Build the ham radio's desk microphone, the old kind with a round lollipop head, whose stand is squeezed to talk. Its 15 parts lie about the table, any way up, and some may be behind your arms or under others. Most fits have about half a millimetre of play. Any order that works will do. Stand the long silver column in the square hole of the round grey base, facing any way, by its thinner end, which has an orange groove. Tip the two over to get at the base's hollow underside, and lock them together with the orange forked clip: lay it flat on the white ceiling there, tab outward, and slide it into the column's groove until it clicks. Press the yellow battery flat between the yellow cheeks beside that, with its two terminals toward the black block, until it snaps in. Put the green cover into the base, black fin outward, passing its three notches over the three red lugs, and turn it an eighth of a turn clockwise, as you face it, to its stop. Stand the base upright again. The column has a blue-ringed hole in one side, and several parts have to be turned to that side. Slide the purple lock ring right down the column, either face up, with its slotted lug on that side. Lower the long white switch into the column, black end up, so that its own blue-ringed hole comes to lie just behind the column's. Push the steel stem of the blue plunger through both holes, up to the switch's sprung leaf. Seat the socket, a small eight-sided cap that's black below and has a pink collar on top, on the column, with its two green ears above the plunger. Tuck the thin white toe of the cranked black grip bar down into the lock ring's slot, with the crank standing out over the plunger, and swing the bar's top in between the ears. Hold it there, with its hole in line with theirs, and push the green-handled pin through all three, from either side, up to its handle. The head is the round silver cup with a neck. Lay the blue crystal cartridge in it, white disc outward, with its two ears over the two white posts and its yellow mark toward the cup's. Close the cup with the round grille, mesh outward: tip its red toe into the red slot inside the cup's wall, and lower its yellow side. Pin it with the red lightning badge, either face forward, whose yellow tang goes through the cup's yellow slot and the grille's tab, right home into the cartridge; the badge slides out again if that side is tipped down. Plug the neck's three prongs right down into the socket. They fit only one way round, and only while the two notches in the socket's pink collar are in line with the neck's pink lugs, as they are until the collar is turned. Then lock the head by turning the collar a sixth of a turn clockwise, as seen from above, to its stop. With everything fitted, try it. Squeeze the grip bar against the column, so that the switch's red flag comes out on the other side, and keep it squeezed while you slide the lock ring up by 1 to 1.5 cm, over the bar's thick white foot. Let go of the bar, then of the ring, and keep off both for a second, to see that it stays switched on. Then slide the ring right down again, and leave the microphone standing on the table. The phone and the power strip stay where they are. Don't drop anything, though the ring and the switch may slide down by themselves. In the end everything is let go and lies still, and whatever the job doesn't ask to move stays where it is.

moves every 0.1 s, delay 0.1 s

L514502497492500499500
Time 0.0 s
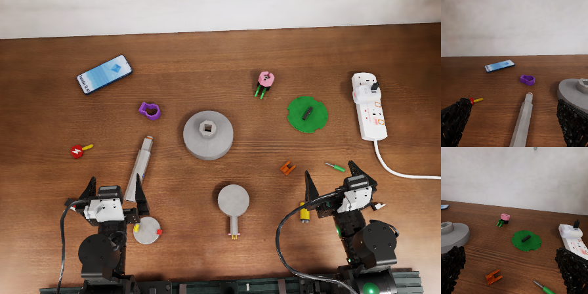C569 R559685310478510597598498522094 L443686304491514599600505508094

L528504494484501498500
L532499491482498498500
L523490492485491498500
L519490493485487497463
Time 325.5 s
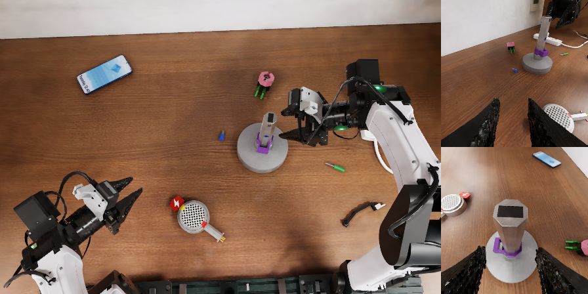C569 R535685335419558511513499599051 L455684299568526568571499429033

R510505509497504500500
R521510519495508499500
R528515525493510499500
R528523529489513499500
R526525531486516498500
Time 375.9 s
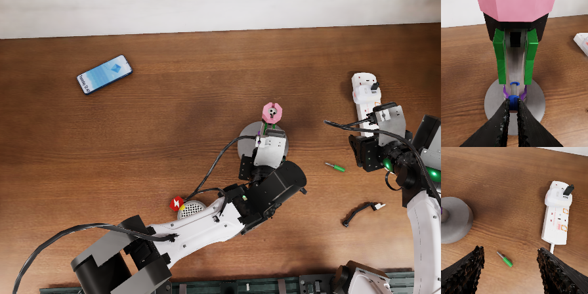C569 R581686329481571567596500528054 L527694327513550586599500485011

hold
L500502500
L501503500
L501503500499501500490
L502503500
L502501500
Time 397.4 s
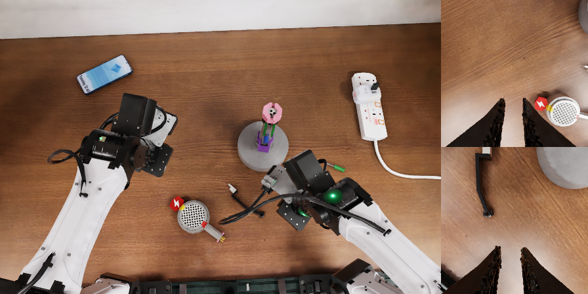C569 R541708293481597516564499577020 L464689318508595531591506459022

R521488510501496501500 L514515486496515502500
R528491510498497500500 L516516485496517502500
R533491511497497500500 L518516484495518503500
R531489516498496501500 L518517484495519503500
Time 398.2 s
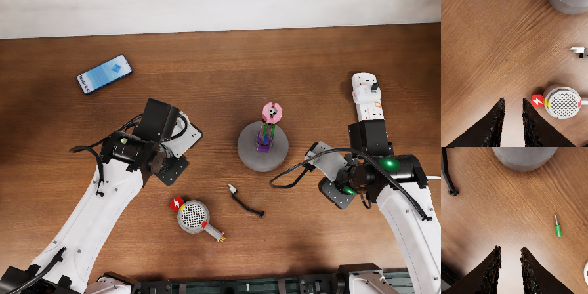C569 R561697304481597517564499577020 L473693315511596527574510433026

R525490527499496501500 L517518483495520503508
R524491528499496501500 L518516484496520503500
R524491530499497502500 L519514485496520503500
R523492530499497502500 L519513485496519503500
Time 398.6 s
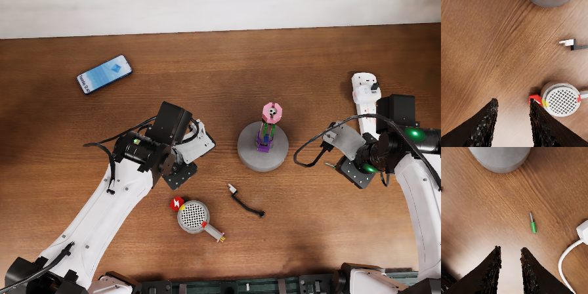C569 R570691314481597518562498578020 L478695313513596524560511421037

R522492531 L519513486497519503500
R522492531 L519511486497520503500
R521492531 L518511487497519503500
R514499520 L520513486497522504500
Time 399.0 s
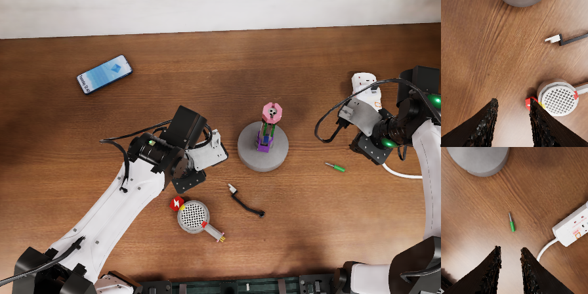C569 R577686324481597518561497579020 L484697311513597520545512412037

R507504509 L522513485497524504500
R502508501497500502500 L524513484497526504500
R502508501497501502500 L525512485497527504500
R502508501497501502500 L526511486498528504500
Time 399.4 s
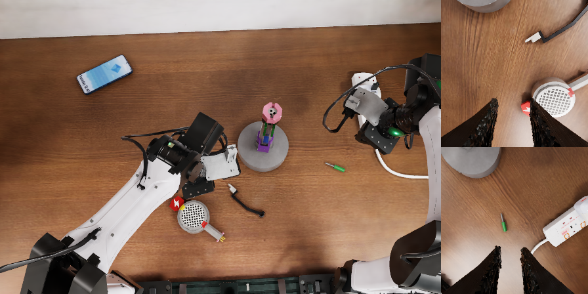C569 R579684328481596518560496580020 L490702307511598513521510403037

R502508501497501502500 L526511486498528504500
R502507500498501502500 L525511486498528504500
R501504500 L525511486498528504500
R500502500 L524510486498528504500
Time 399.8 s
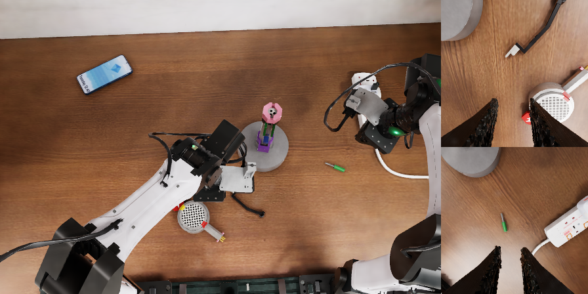C569 R580686328480597517560499580020 L497705304510599509497509400037

R500502499 L524510486498527505500
R500502499 L523511486498527505500
R500502499 L522511485497527506500
R500502499 L513508488498520504500
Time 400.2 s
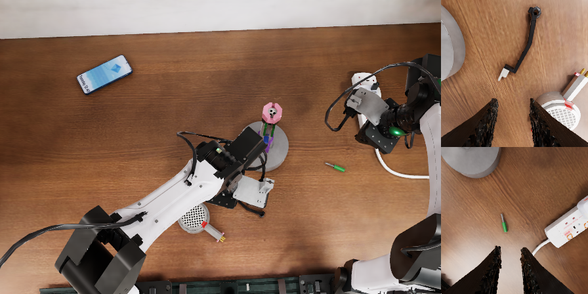C569 R580686328479596517560499580020 L505709301508600505470507405037

R500502499 L512507490498519504500
R500502498 L511506490499518504500
R500502499 L513508489498518504500
R500502499 L508506489498513504500
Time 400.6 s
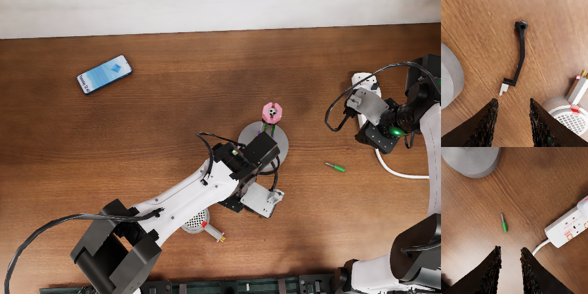C569 R580686328479596517560499580020 L510711300506600503454505412037

R500502499 L506505491498511503500
R500502498 L506504491499511503500
R500502498 L507505490498511503500
L507506490498512504500
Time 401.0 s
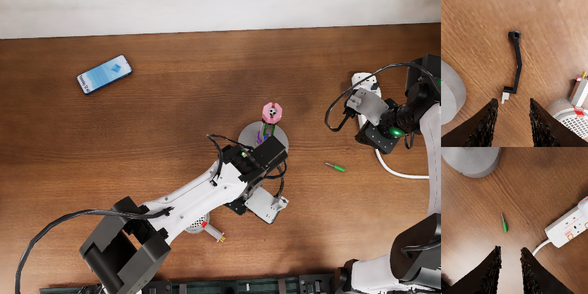C569 R580686328479596516560499580020 L513712298504600502445504417037

L507506490498511504500
L506505491498511503500
L503504492498508502500
L501503493499505502500
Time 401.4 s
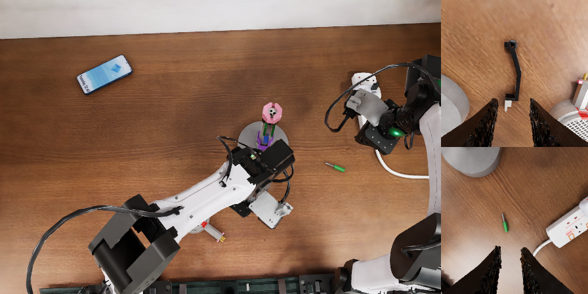C569 R580686328479596516560500580020 L515713297503600501438502422037

L500502493499504502500
L500502493498503502500
L500502493498503502500
L500502493498503502500
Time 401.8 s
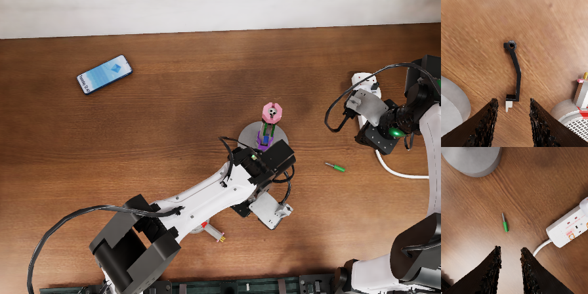C569 R580686328479596516560500580020 L515713297502600501436502423037

L500502494
L500501497
hold
hold
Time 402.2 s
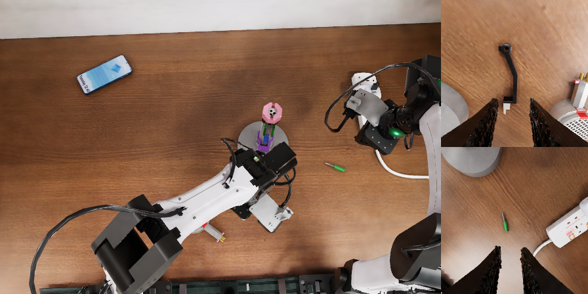C569 R580686328479596516560500580020 L515714296501600500434500424037

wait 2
L497511496499500501500
L494519494498500502500
L491524491497500503500
L489526491497500503500
L492524493498500502500
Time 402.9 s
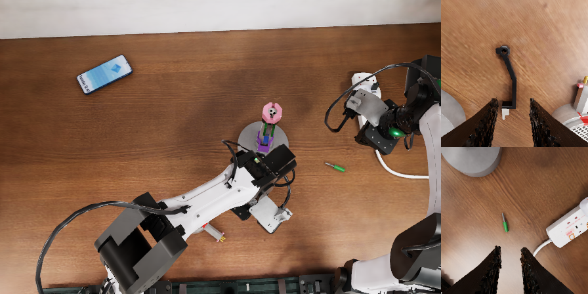C569 R580686328479596516560500580020 L515717295500600499434499425037

L494520494
L494518494
L494517494
L494517494
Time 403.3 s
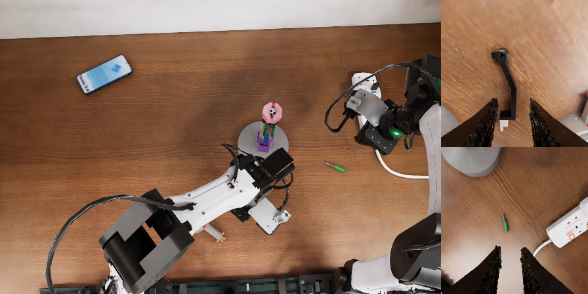C569 R580686328479596516560500580020 L515722296500600499434500425037

L493514494
L495512495499500501500
L497511497
L497510497500500500500
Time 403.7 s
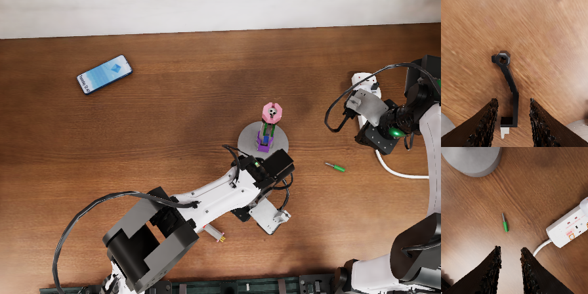C569 R580686328479596516560500580020 L516724296501600500434501425037

L495509496
L494508495
L493507494
L493507494
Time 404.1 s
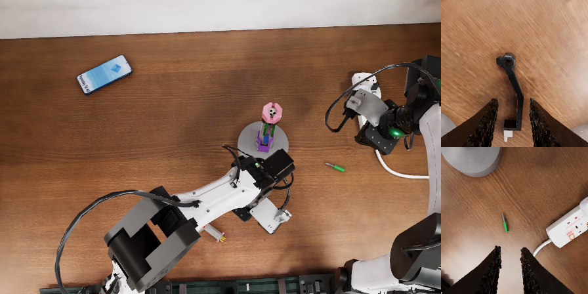C569 R580686328479596516560500580020 L516725296502600500434501425037

L495505496
L498502498
hold
L499500500500500500463
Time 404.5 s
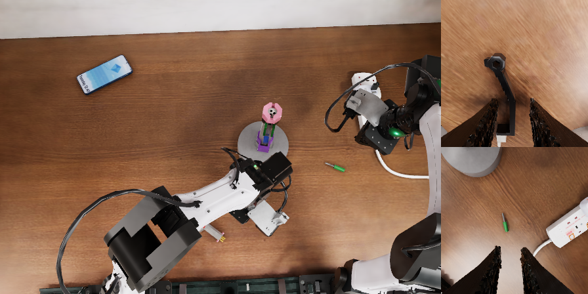C569 R580686328479596516560500580020 L515726295500600499434500425037

L500500500500500500463
L500499501500500500487
L500499500500500500495
L500499500500500500495
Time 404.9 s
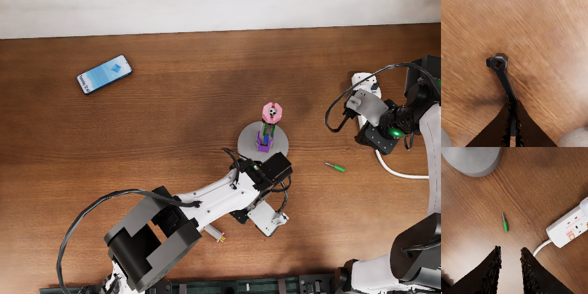C569 R580686328479596516560500580020 L515726295500600499434500425006

L500499500500500500495
L500500500
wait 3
L503485505501498497495
L506471510502496494495
L509461514504495491495
R501513493501497503523 L511464513503493486495
R503526486503494506523 L508471510502490484495
